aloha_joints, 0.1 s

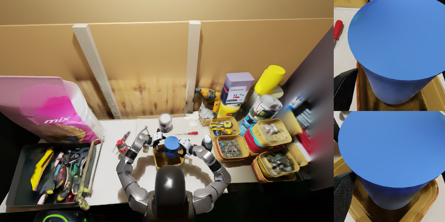R joints -51 -54 16 -21 62 62 21, 313 -43 194, 42 74 -53, 87 -50 0, 82. L joints -70 48 -37 15 -39 33 -69, 327 20 196, 2 -87 -49, -100 -6 6, 82. Camera -86 24 1065, 62 0 -78, 1 -100 1
[-1.214, 0.843, -0.654, 0.262, -0.687, 0.574, -1.204, 1.00, -0.888, -0.939, 0.287, -0.367, 1.077, 1.082, 0.371, 1.00]

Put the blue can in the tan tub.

[-1.133, 0.780, -0.673, 0.293, -0.622, 0.409, -1.175, 0.87, -0.753, -0.901, 0.356, -0.356, 0.914, 0.870, 0.433, 0.87]
